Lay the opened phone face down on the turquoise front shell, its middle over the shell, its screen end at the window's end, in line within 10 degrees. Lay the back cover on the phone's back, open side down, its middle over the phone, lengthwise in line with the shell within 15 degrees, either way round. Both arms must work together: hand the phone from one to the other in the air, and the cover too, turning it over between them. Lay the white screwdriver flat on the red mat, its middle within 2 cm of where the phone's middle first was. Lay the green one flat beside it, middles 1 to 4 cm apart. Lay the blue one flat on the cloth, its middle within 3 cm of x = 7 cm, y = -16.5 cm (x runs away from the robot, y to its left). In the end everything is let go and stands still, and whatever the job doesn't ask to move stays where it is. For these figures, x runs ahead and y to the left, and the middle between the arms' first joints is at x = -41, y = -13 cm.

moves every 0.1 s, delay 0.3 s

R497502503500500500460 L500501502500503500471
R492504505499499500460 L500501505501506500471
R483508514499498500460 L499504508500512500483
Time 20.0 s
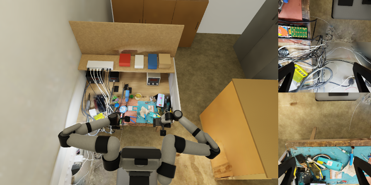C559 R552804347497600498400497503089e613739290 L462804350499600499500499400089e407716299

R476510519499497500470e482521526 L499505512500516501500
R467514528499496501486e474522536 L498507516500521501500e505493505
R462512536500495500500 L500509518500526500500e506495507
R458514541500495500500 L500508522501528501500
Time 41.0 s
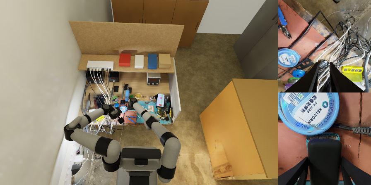C559 R490842405489599500505500600059e531750334 L458813368500600499422500437017e413714308

R505491503
R509483502
R514479500
R526473496
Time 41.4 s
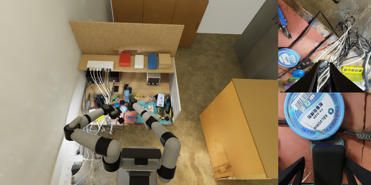C559 R488840404488599500504501600061e533749334 L458813368500600499422500437017e413714308

R534469492
R546469486500502497500
R553469482500502497500
R556473475501500499500
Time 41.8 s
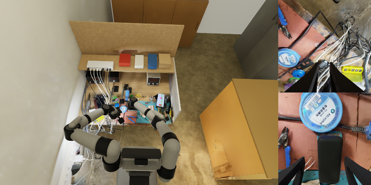C559 R490829400487599500503500600061e546747335 L458813368500600499422500437017e413714308

R557476473502498499500
R555483470505493500500 L505501501
R551487469507489501500 L511501503501499500500
R545493465509484503507 L524503505501498499500
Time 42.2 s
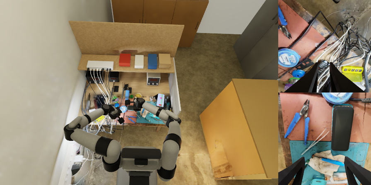C559 R506817390486599501500498600061e570741330 L458813368500600499422500437017e413714308

R543498463511481503507e556482455 L534504506
R541500462513479504500e550479451 L547506507500497499500
R541504461512478504500 L557506510500496498500
R541504460512478504500 L564506511500496497500
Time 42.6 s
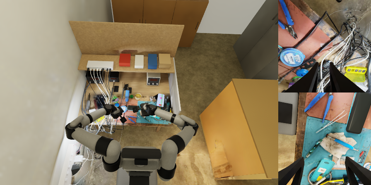C559 R520812376480597511476484596067e592733317 L465814370499600501424500436017e416717312

R540500463513478504500 L565506513500496497500
R539500461512478504500 L563506514501495498500
R538500461512478504500 L563506513500495498500
R536500461512478504500 L564506513500496498500
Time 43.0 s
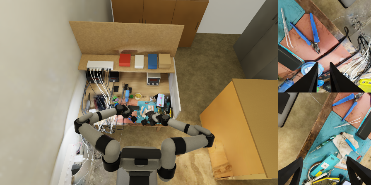C559 R531812360467592520447464577067e606723299 L488817374501600502427502432017e425725322

R535500461512478504500 L564506515501496498500
R531500467510482503500 L564506514501496498500
R528501473508486502500 L565506513501496498500
R519501481505490502500 L564505513501495498500
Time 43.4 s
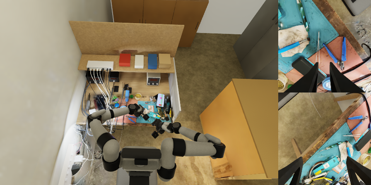C559 R542811344452585522429448547067e610713285 L512820378502600503432503427017e441734332

R514501486503494501500 L564505513501495498500
R509501493502497500500 L557508511500496498500
R506501496 L551511509500497498500
R504501499 L538512506
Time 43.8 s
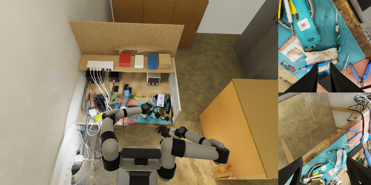C559 R549811336446582521424442530067e610709279 L535823384502600505437505423017e461742336

R504501499 L530512504500499498500
R504501499 L518510503
R503500499 L509509502
R502501499 L503505502
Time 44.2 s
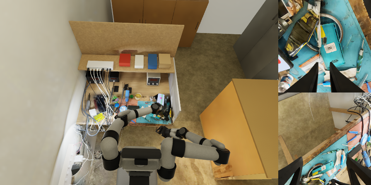C559 R549812335446582521424442529067e610708279 L551828386502600505440506421017e478746336

L500502503
L501499503
L501499503
L501499503
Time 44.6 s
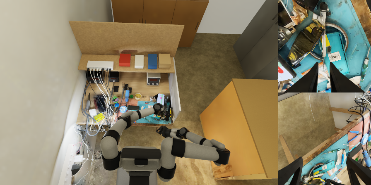C559 R550812335446582521424442529067e610708278 L553830386503600505440506420017e482747335

L501500503
L501500502
hold
hold
hold
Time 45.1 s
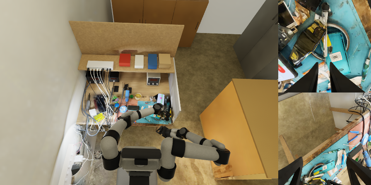C559 R550812335446582521424442529067e610708278 L553830386504600505440507420017e482747335

hold
L499504501
L498507501
L495514501500499501500
L494518502
L496519501
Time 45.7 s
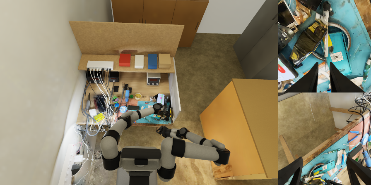C559 R550812335446582521424442529067e610708278 L553831387504600506440507420017e483748335

L497518501
L500514500
L501510499
L502506499
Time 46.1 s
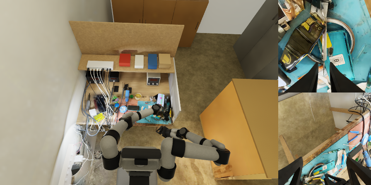C559 R550812335446582521424442529067e610708278 L550838388503600506441507420017e484750334

L502503500
hold
hold
L501500500500500499483
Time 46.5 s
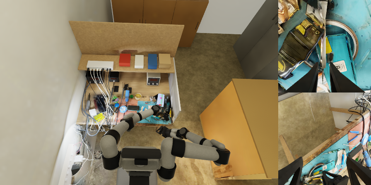C559 R550812335446582521424442529067e610708278 L550841388503600506441507420017e486751333

L500501500500500500483
L500501499499500500494
L500501499499500500494
L499500500500499500494
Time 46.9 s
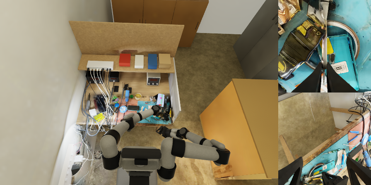C559 R550812335446582521424442529067e610708278 L551841388504600506441507420007e487751333

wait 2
L499498499
L499497499
L497490498
L495484498
